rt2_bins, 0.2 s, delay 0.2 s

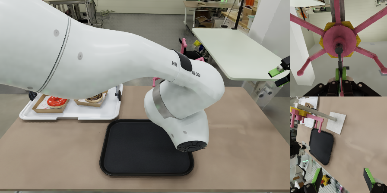R 461 -465 256, 10 68 -72, 27 -72 -64, 88. L 515 -136 294, 99 -10 12, 10 100 0, 8. Camera -56 14 581, 79 -2 -62, -1 -100 2

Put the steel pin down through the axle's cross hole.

0 128 128 128 128 128 128 0 130 128 127 128 136 128 255
